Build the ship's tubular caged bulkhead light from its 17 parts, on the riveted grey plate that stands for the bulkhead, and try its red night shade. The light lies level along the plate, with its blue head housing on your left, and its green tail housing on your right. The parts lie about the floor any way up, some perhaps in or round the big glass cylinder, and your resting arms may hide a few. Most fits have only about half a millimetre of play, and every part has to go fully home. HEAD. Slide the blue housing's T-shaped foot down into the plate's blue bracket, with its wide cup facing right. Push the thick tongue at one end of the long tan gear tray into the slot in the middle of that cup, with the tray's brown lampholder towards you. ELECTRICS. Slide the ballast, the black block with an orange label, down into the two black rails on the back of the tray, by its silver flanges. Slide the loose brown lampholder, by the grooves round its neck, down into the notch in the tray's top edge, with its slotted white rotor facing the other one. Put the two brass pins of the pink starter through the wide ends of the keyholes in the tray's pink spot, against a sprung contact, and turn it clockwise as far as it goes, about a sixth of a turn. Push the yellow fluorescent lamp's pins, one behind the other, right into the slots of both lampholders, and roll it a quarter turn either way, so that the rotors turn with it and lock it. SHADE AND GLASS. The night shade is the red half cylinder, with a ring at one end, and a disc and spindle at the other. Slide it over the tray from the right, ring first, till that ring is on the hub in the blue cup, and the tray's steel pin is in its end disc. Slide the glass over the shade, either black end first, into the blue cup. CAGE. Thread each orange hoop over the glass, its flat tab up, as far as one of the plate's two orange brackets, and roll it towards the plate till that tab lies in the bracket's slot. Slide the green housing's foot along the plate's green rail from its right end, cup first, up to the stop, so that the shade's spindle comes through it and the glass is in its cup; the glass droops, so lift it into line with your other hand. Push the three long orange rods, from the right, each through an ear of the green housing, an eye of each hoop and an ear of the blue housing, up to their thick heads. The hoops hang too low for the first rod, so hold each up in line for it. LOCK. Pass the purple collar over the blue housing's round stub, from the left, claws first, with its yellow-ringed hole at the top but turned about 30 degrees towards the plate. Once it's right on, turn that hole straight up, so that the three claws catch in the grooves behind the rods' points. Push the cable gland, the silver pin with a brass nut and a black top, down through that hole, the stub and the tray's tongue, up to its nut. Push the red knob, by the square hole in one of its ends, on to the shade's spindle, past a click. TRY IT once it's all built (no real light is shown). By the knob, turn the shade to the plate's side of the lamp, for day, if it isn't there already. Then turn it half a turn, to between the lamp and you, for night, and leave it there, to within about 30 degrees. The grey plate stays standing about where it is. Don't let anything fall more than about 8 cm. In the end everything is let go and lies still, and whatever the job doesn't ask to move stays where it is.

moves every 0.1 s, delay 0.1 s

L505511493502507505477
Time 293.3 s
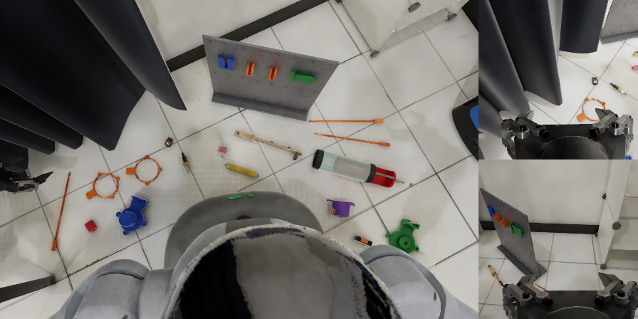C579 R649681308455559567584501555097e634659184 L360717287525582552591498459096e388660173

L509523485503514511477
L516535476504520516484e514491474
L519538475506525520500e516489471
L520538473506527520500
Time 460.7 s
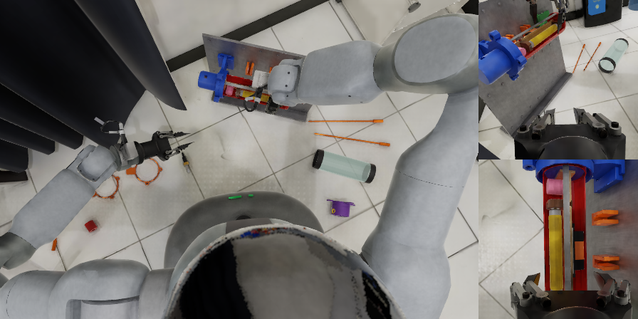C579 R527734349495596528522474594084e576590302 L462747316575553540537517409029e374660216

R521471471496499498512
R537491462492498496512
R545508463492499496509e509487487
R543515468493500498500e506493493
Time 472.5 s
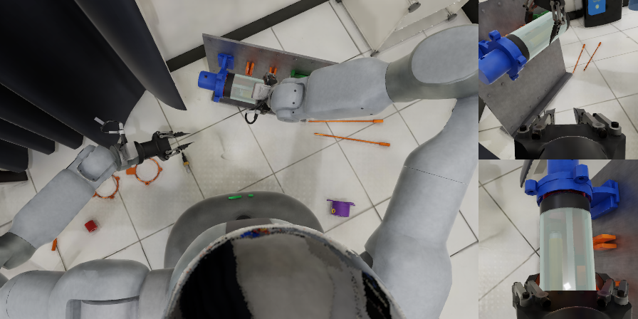C579 R518739353479589542522462590080e586603305 L462747316575553540537517409029e374660216

hold
R499500500500501501490
R498500500
R497501500
R496501500
R496500501e492497502
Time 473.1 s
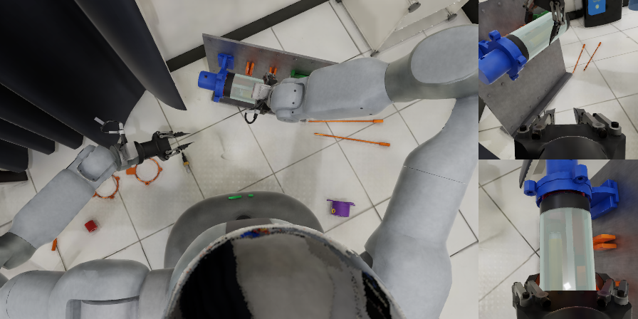C579 R518739353479588542523463590080e586603306 L462747316575553540537517409029e374660216

R496499501e492496501
R498499501
R498500501
R498500501
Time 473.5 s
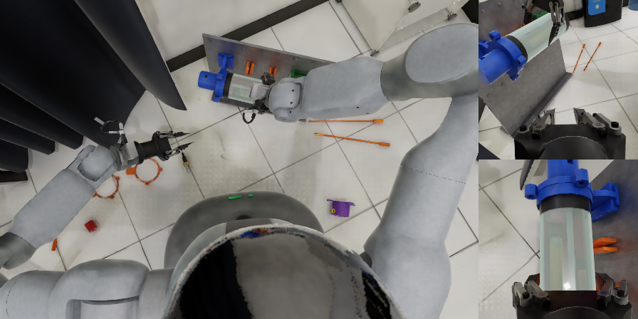C579 R516739353479588542523463590080e584603306 L462747316575553540537517409029e374660216

R497500501
R494500502
R492499503
R492498503
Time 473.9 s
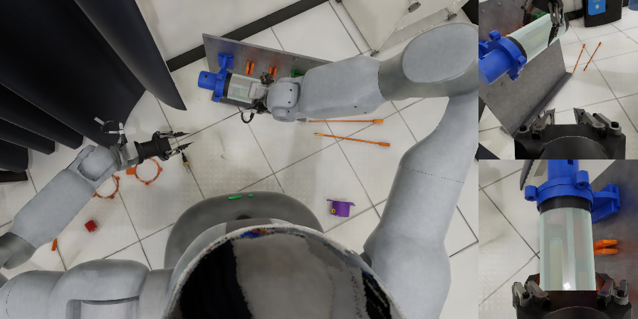C579 R515739353479589542523463590080e583603306 L462747316575553540537517409029e374660216

R493498502
R495499502
R497499502
R498499501
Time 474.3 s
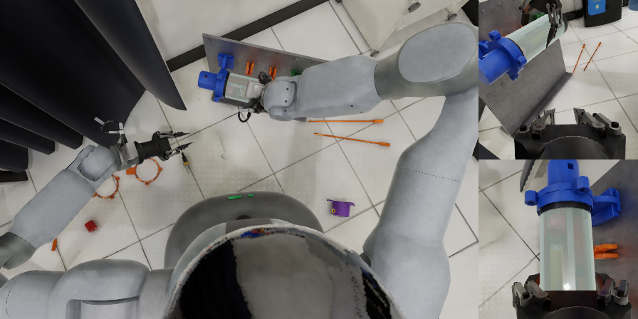C579 R514739353480589542522463590080e581603307 L462747316575553540537517409029e374660216

R498499501
R498499501
R498499501
R498499501
R498499501
R498499501
R498499501
R498499501
R498499501
R498499501
R498499501501500500516 L488510494495493502500
R498499501501500500516 L477521487490486504500
R500489495500500500514 L466533478485479506500
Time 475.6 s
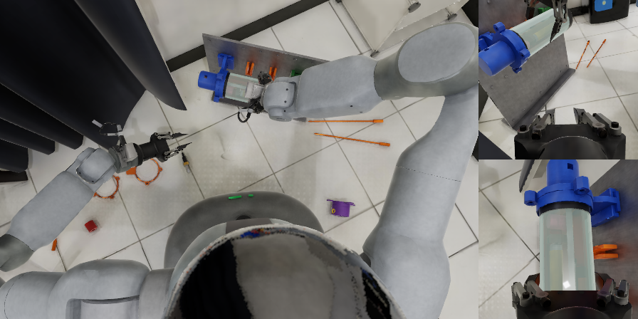C579 R513739354479588543523462590086e582603306 L458750315571556543544514411029e373658215

R507483487499500499505 L461538474483474507500
R509475482 L458541470481473508500
R510472479 L459541470481473507500
R504475468501493504500 L458541471481472507500
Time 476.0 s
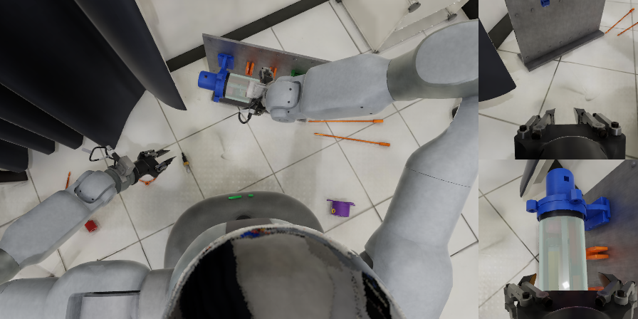C579 R514730350479588543522462590095e586597303 L441766304546574549574498433029e371651211

R498480458502485508500 L457542471481472508500e504513487
R500496449501482512500e540497479 L458541474482472508500e507522485
R498504451502480516500 L457541475482471508500
R505516451502482520500 L458538478483474507500
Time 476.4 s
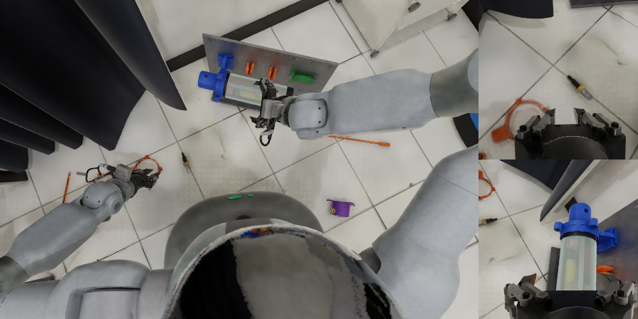C579 R510721333450578538504458591095e601595295 L422785289514592536597494477029e374657207

R508521454502484524500 L462535480485477506500
R521529460500491527500 L468527486489482506500
R530532471500498528500e550573479 L477520490492486504500
R547540483498510525500e548579470 L488510496496492502500e499501512
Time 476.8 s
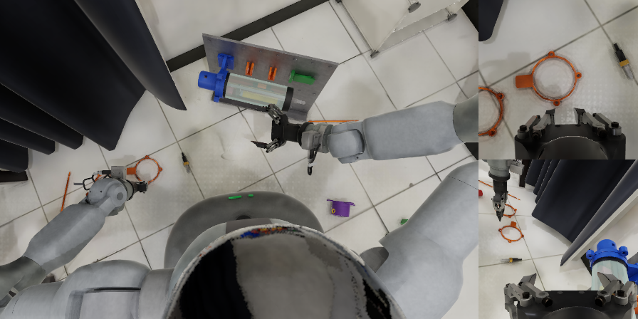C579 R512726318419552527502456590095e616610291 L411796282500598521600499503029e377665205

R557541493496518524500 L495503501e494492516
R558538499494522518500 L497500500
R556537503492524511500e522546464 L499501498
R553532504490526509500e521536462
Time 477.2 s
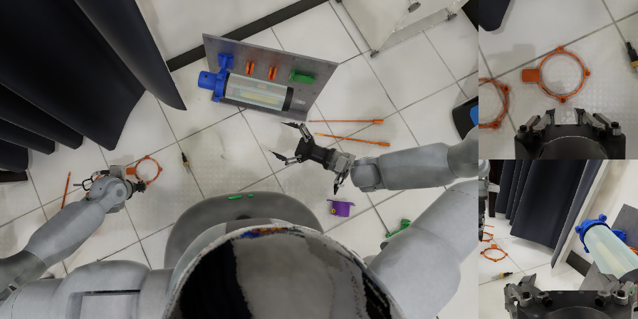C579 R532741316415528545536468588095e630637281 L409797281498598519600500508029e377665209

R557531507488529508500 Le496494509
R547527506487526506500 Le496492511
R536525502487522505500e510513476
R525517500489516505500e512510473
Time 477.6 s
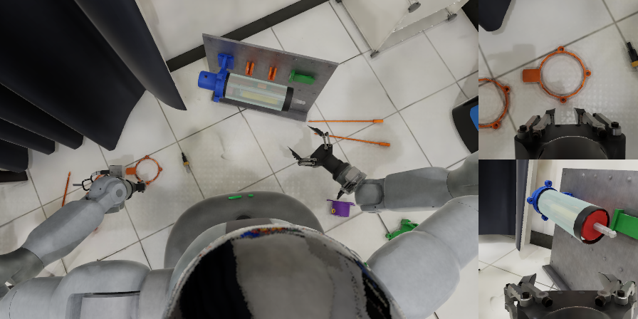C579 R552753319434530569569487571095e635647271 L409797282498598519600500507029e376663210

R521511501491513504500
R510504502496507502500
R501503496e503502494 Le498495508
R500503495e502501494 Le498495507
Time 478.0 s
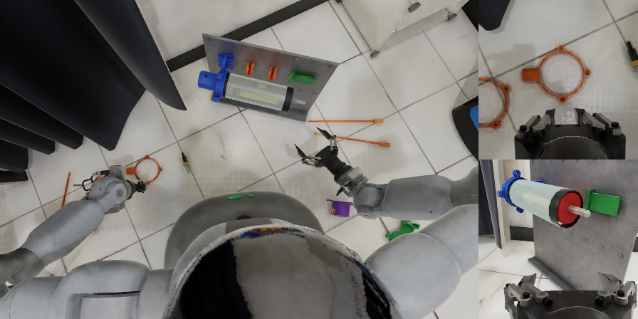C579 R558756321443534575579497561095e638650265 L409797281499598519600500508029e376663211

R502502496
R501502497
R501503496
R501502497
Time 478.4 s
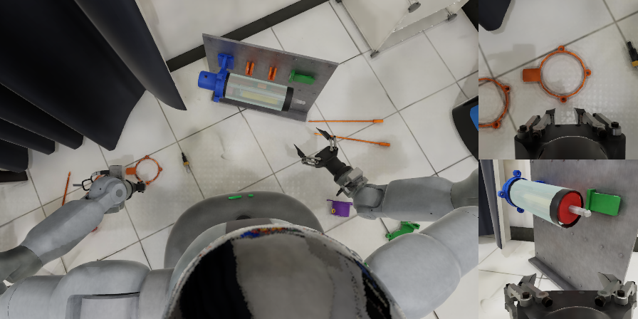C579 R558756321443534575579497561095e638650264 L409797281498598519600500508029e375662212

R501502497
R501502498
hold
hold
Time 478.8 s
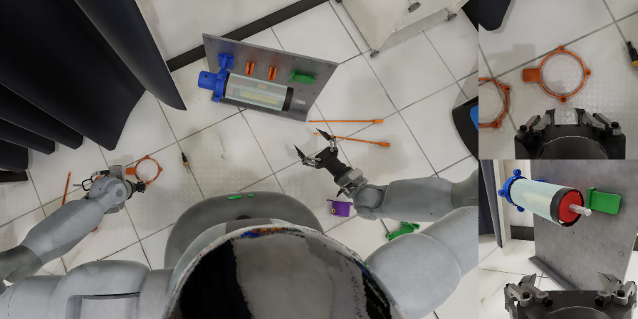C579 R558757320443535575579497561095e638650264 L409797281498598519600500508029e376663212

hold
L501514503
L501527505
L502531503
L499528503
L499522503
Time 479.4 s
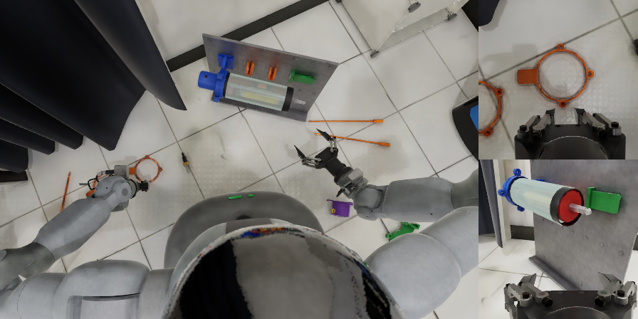C579 R558757320443535575579497561095e638650264 L409808284498598520600500508029e379670214

L500518502e505509511
L499513502e502504512
L500510502
L501508500
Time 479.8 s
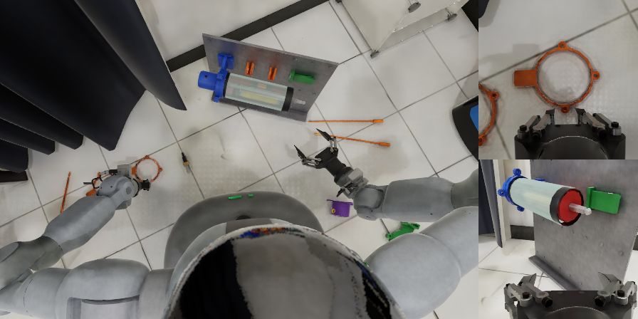C579 R558757320444535575579497561095e638650264 L409814285498598519600501508029e381674217

L502506500
L501503500500501500471
L502502501500501500471
L502501501500500499482
